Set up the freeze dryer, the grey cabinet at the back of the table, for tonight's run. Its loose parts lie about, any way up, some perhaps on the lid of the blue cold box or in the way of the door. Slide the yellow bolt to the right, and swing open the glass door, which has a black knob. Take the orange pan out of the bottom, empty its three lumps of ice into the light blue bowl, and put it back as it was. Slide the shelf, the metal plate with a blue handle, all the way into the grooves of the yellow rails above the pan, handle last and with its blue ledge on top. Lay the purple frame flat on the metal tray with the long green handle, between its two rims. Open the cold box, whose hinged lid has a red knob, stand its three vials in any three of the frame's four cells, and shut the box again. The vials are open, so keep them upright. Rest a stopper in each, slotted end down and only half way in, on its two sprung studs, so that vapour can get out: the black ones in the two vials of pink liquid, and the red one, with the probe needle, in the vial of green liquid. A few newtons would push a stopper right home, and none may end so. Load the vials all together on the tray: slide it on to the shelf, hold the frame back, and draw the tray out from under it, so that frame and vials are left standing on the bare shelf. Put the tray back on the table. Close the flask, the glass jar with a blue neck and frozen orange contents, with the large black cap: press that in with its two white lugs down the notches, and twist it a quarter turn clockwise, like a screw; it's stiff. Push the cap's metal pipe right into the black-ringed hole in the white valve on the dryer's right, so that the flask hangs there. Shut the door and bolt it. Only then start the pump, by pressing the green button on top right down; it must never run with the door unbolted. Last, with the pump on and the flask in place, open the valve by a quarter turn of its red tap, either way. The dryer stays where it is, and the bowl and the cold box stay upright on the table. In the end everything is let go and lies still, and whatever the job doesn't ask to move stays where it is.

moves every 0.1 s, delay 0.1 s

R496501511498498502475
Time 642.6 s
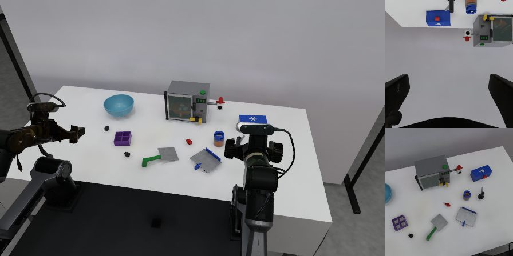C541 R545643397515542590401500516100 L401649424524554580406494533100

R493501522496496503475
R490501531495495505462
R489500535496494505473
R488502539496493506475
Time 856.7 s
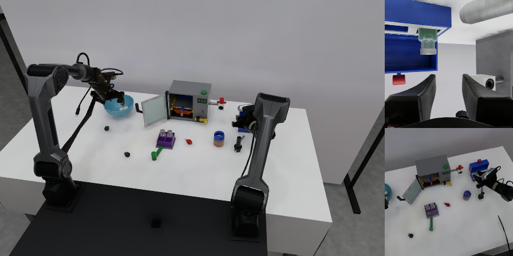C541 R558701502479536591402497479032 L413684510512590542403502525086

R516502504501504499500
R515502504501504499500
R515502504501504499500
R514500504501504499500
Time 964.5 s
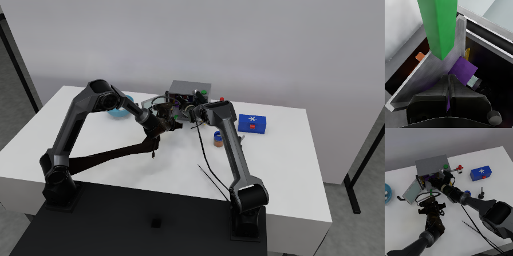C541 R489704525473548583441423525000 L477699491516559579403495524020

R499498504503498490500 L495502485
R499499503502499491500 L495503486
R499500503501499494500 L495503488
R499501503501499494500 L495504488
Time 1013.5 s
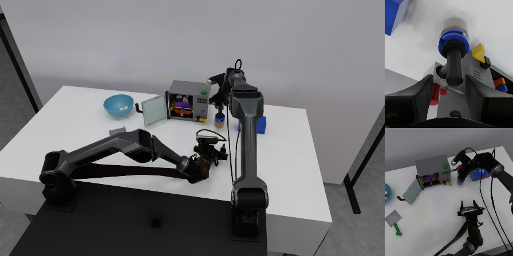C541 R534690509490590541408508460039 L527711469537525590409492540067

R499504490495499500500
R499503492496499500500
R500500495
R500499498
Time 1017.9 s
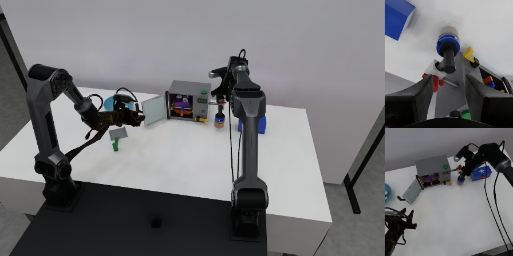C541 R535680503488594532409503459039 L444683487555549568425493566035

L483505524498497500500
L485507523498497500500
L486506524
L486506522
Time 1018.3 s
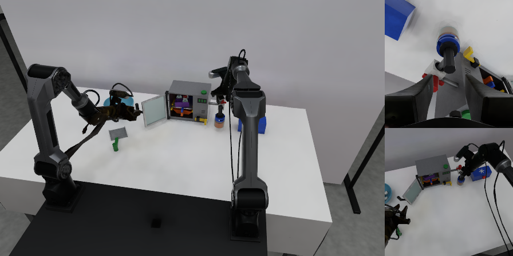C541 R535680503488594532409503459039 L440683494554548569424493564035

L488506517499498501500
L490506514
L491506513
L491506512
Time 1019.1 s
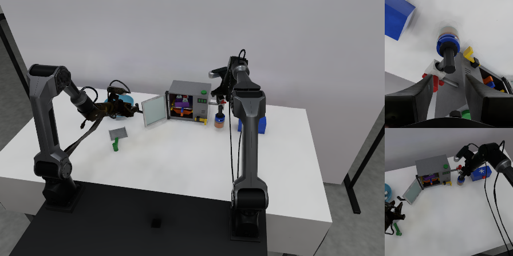C541 R535680503488594532409503459039 L436684501553548570423492563035

L494505507
L496505504
L496505504
L496505504
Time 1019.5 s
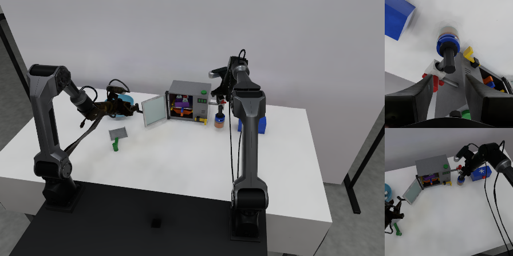C541 R535680503488594532409503459039 L435684502553548570423492563035

L496505504
L497504503
L498502501
hold
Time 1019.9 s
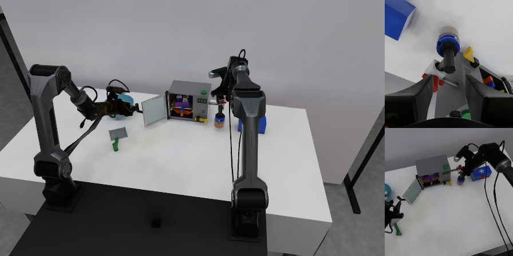C541 R535680503488594532409503459039 L434685503552549570422493562035

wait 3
L504503506
L508506510
L509507511
L509506509
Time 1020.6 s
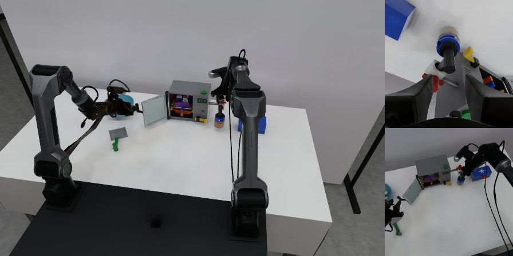C541 R535680503488594532409503459039 L435687505551549571421493562035

L509505507
L508504507
L507503505
L507503505
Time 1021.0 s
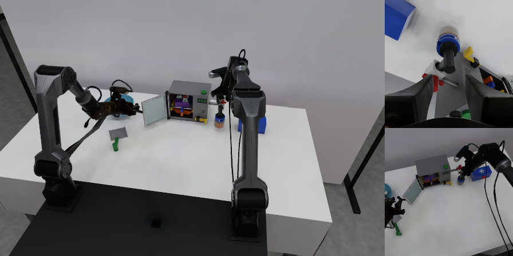C541 R535680503488594532409503459039 L437688508551549570421494561035

L507503505
L507503506
L506502504
L504501501
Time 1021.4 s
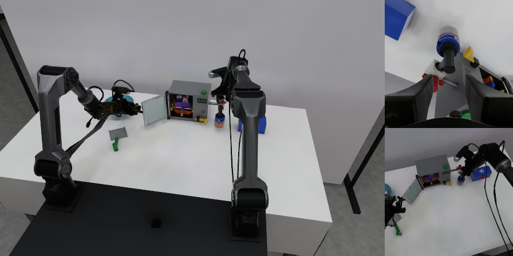C541 R535680503488594532409503459039 L438689510551549570421494561035

L504500500
L503499499
L503499499
L503499499
L503499499501501500495
L502499500500501500495
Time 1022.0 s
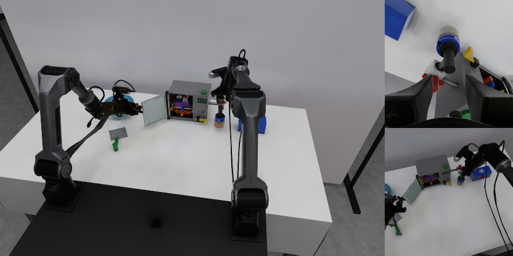C541 R535680503488594532409503459039 L439690510551549570422493562033

L501499500500500500492
L501500500500500500492
L501500500500500500492
L500500500500500500492
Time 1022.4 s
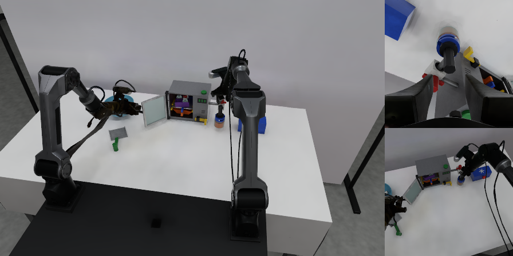C541 R535680503488594532409503459039 L439689510551549570422493562022

L499500500500500500492
L499500500500500500492
L499500500500500500493
L499500500500500500494
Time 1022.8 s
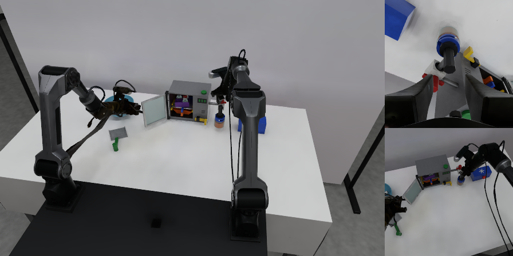C541 R535680503488594532409503459039 L439689510551549570422493562015

L499500500500500500495
L499500500500500500495
L499500500500500500506
hold
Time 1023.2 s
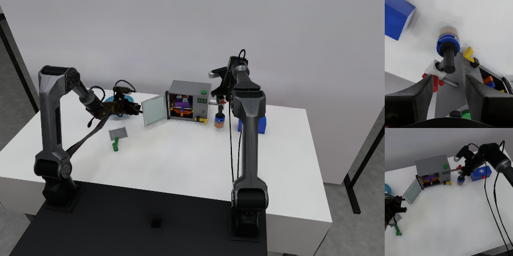C541 R535680503488594532409503459039 L439689510551549570422493562015

hold
hold
L506500490
L511500480
L516501472
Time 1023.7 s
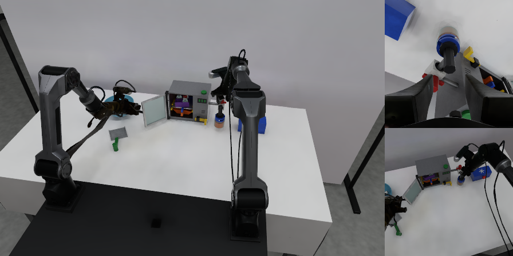C541 R535680503488594532409503459039 L440689508551549570422493562015

L520501469
L523500470
L525500471
L528500473
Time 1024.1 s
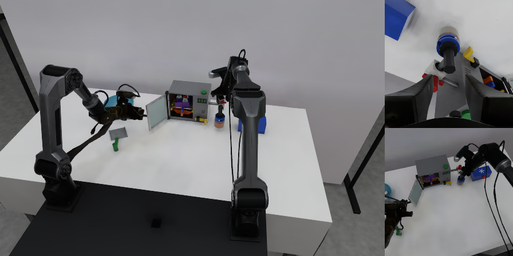C541 R535680503488594532409503459039 L446689499551549571421493561015

L530500475
L532500478
L533500481
L533499484
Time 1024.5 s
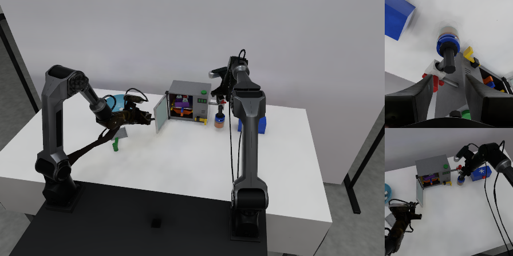C541 R535680503488594532409503459039 L456689492551550570422493562015

L533499487
L534499490
L536499493
L537499496500500499500
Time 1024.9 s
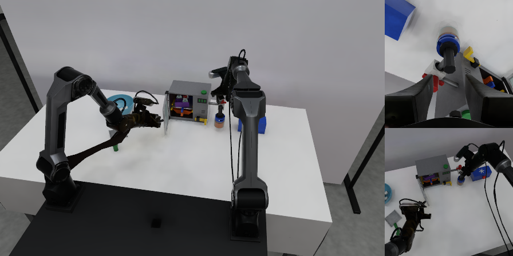C541 R535680503488594532409503459039 L467689488551549570422493562015

L537499498
L536499502
L535499504
L534498507
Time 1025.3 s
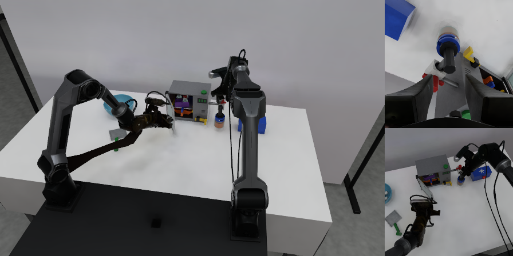C541 R535680503488594532409503459039 L479689489552549570422493563015

L533498510
L533498513
L532498515
L530498518
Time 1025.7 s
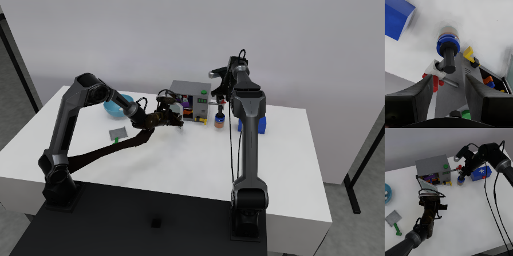C541 R535680503488594532409503459039 L489689492552549570422493562015

L528498520
L526498523
L524498524
L515499517
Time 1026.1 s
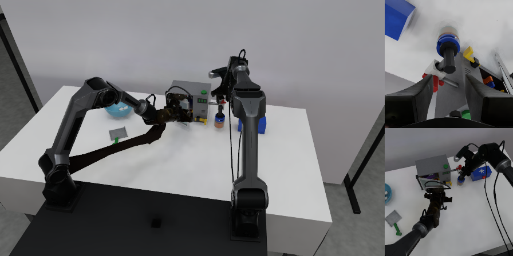C541 R535680503488594532409503459039 L499689499552549570422493562015

L512499516
L511499516
L512499517
L509499513
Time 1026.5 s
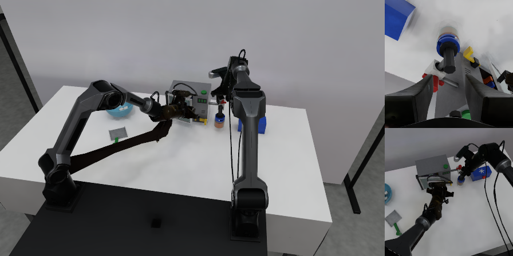C541 R535680503488594532409503459039 L503689505552549570422493562015

L506499511
L505499509
L505499509
L505499508
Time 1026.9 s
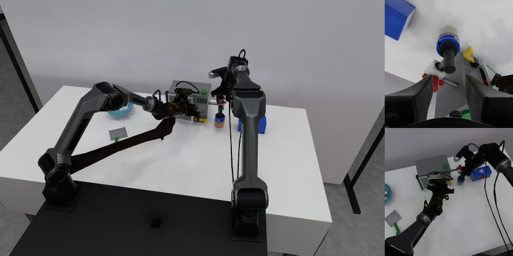C541 R535680503488594532409503459039 L504689508552549570422493562015

L505499508
L505499508
L504499506
L503499504
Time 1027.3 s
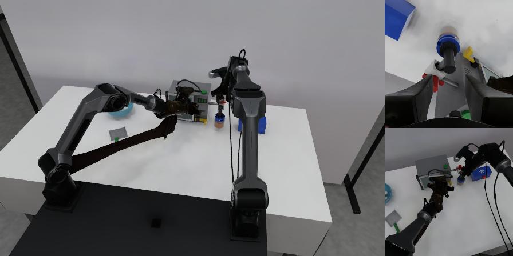C541 R535680503488594532409503459039 L506689511551549570422493562015

L502499502
L501499501
hold
L502499501
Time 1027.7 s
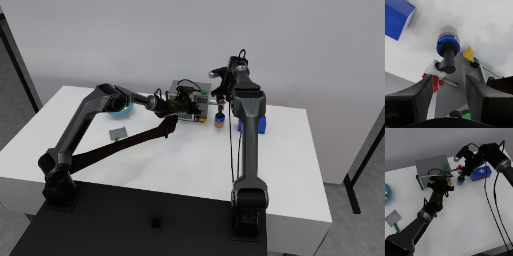C541 R535680503488594532409503459039 L506689511551549570422493562015

L502499500
hold
L502499501
hold
hold
L502499501
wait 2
L502499501500500499519
L502499500500500499519
L501499500500500500512
hold
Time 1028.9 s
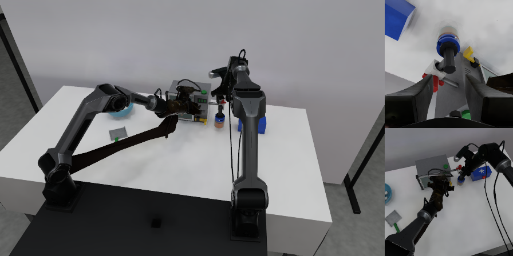C541 R535680503488594532409503459039 L506689511551549570422493562033

hold
hold
hold
hold
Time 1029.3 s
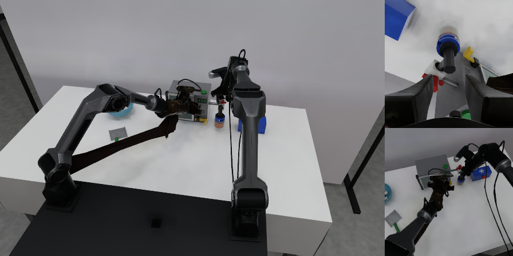C541 R535680503488594532409503459039 L506689511551549570422493562033

hold
hold
R493496488504504504500 L494495491
R487492476508508507500 L488490482
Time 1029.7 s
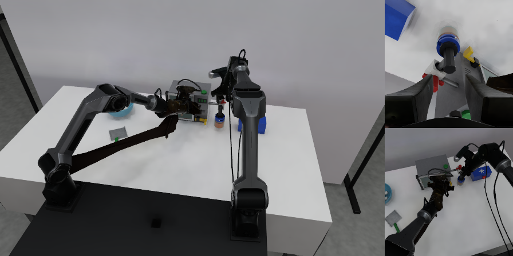C541 R535680502488594531409502460039 L506689511551550570422493562033

R483487470513511509491 L482476483501499498500
R480482472517513510491 L482462489504498496500
R482483480515510508495 L487460494505498495500
R483485483515509507500 L485459503506497495500
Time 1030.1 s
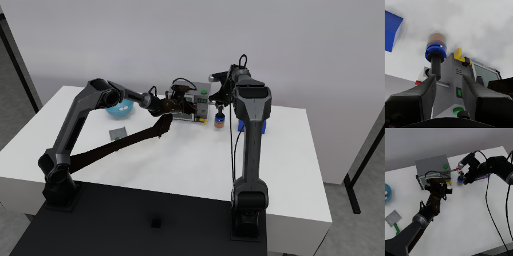C541 R531677491485588544404498471030 L500682506551549571421494561033

R484486482515509506500 L482460510506496495500
R485487480515510506500 L479460514506495495500
R485490483516510505500 L472464521505493495500
R486493486516510505500 L468470525505492496500
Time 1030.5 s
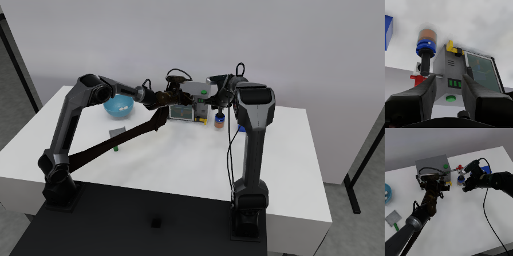C541 R526675484485581557402497479030 L495671509551543574419495558033

R486496487516511505500 L465474527504491496500
R487506495516512505494 L464479527504491497500
R488515502516514504494 L463481528504491497500
R492515505513512503500 L469485523503492498500
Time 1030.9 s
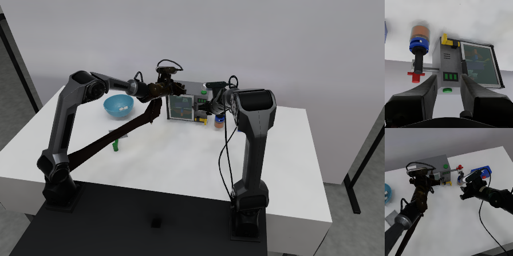C541 R521677480489570571401494490025 L485665517545540580414496551033

R495523512510511502500 L475487518503494498500
R495529517509509501500 L481488514503495499500
R497535522508510499500 L483487512503495498500
R498526515506508499500 L488488509503497499500
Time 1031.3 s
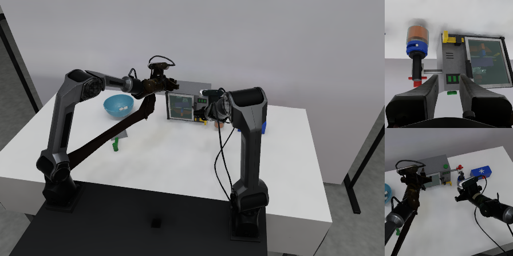C541 R519687485496563577400494500025 L478664522541539582411497546033

R498525516507507499500 L493488506503498499500
R498525521510508498500 L495489504503498499500
R497530525512509497500 L497490503503499499500
R497522519510507498500 L498490503503499499500
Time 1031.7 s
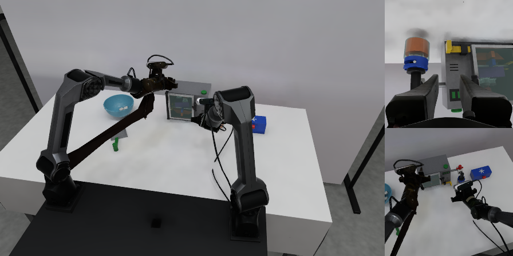C541 R518698490504558581400496508025 L477663523540539583411496545033

R498519517510507498500 L498490503503498498500
R498517517510506498500 L498491502503499499500
R499517518511506497500 L498493502
R499515514510506497500 L499496501
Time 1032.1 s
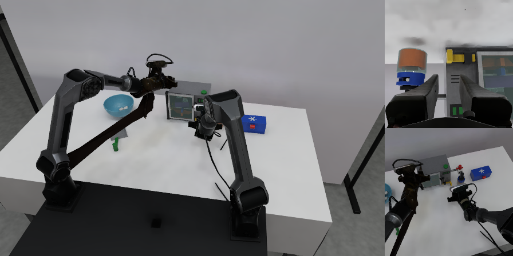C541 R517706496511551585401498514025 L476661524540536584410496544033

R499510511508505498500
R499507509507504499500
R500505508507503499500
R500504507506503499500
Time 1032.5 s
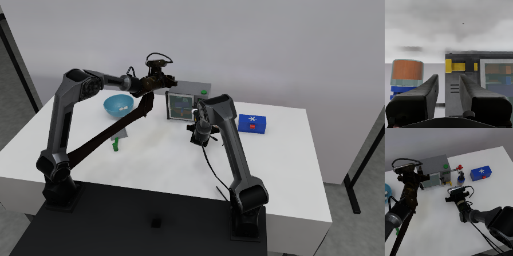C541 R516711499515546588401499517025 L476661524540536584410496544033

R500503506506503499500
R500503505506503499500
R499503505506503499500
R499502504505502499500
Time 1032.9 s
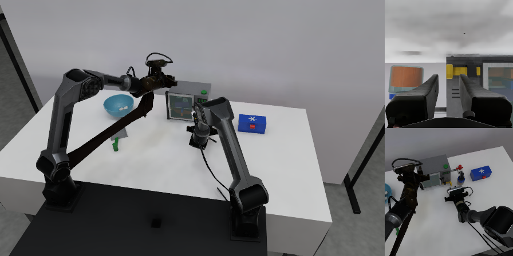C541 R516714500517542589402499520025 L476661524540536584410496544033

R500500503504502499500
R501497501503501499500
R501496501
R500496500
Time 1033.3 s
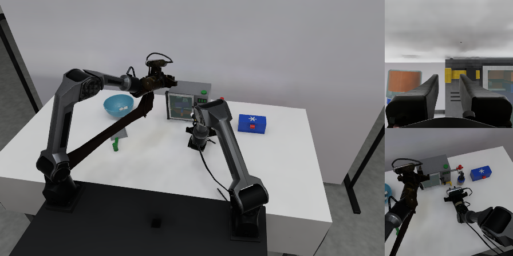C541 R516714501518541590402499520025 L476661524540536584410496544033

R500496500
R500497500
hold
hold
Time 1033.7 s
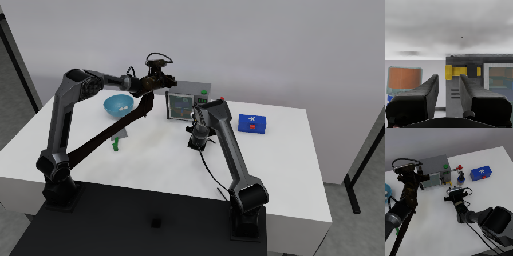C541 R516713501519539590402499521025 L476661524540536584410496544033

hold
hold
R503503506
R504505512
R503505513
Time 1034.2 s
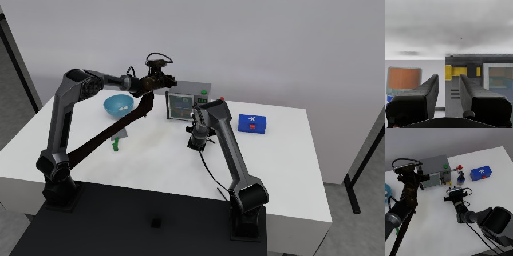C541 R516714502519538591402499521025 L476661524540536584410496544033

R505505513
R504506511
R503506511
R502506509
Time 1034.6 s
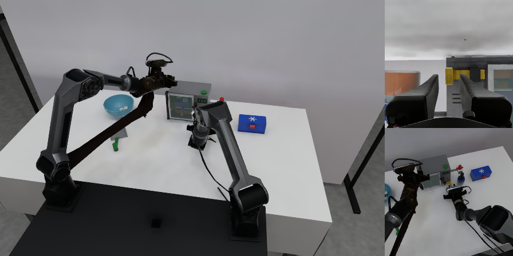C541 R517715506520537591402498522025 L476661524540536584410496544033

R502505508
R502505508
R502505509
R501505506
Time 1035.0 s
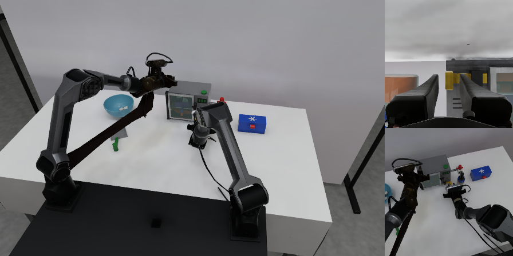C541 R518716508520537591402498522025 L476661524540536584410496544033

R501504504
R501503502
R500502502
R500502502
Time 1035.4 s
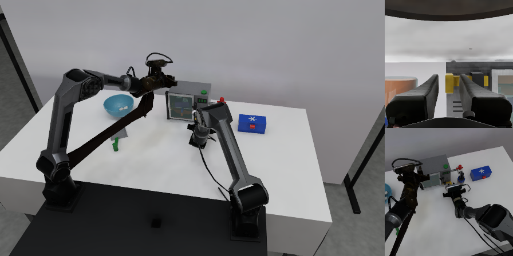C541 R518716509520537591402498522025 L476661524540536584410496544033

R500502501
R501502501499500500495
R501501501500500500495
R500500500500500500490
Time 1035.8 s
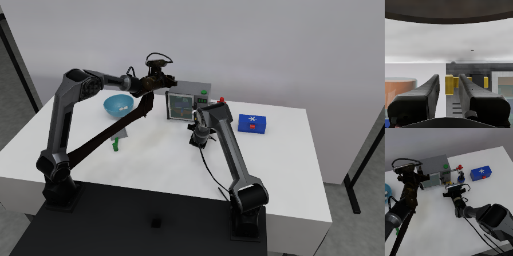C541 R518717509519538590402499521021 L476661524540536584410496544033

R500500500500500500490
R500500500500500500491
R500500500500500500494
R501500500500500500495
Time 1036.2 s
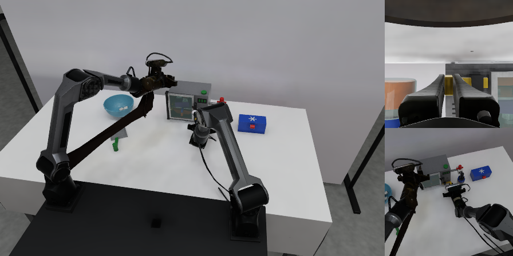C541 R518717509519538590402499521010 L476661524540536584410496544033

R501500500500500500495
R501500500500500500495
R501500500500500500505
hold
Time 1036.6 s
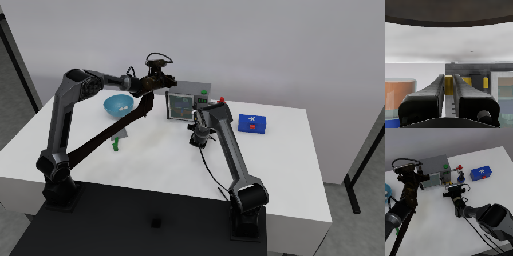C541 R518717509519538590402499521010 L476661524540536584410496544033

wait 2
R496500500
R492500501
R488500502
R486499502
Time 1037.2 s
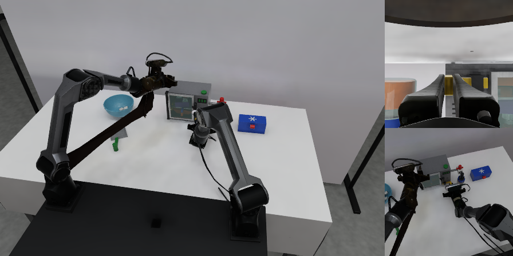C541 R517717509519538590402499521010 L476661524540536584410496544033

R485499502
R485500502
R485499502
R485499502
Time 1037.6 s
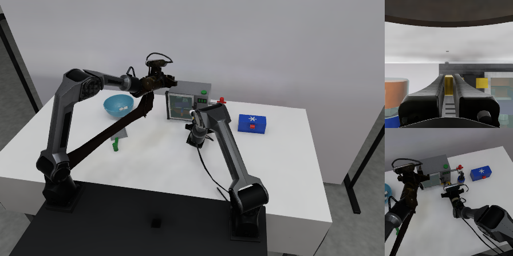C541 R514717510519538590402499521010 L476661524540536584410496544033

R488500502
R490500501
R492500501
R493500500
